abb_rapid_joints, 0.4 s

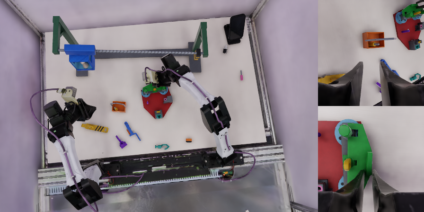R joints 26 127 100 -41 -35 -61, 409 -16 59, 1 66 -75, 100 6 6, 13. L joints 20 69 55 -40 42 7, 290 294 186, 63 -48 -61, -19 -86 48, 25. Camera 40 21 1391, 19 -3 -98, -10 -99 1
T_ROB_R: MoveAbsJ [26.5,127.1,100.0,-40.9,-34.8,-61.0], vmax, fine, tool0;
T_ROB_R: g_MoveTo 13.4;
T_ROB_L: MoveAbsJ [20.5,69.4,55.1,-40.5,41.8,6.6], vmax, fine, tool0;
T_ROB_L: g_MoveTo 24.9;

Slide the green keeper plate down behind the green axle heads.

T_ROB_R: MoveAbsJ [27.2,125.5,98.4,-41.6,-34.9,-60.8], vmax, fine, tool0;
T_ROB_R: g_MoveTo 12.8;
T_ROB_L: g_MoveTo 25.2;
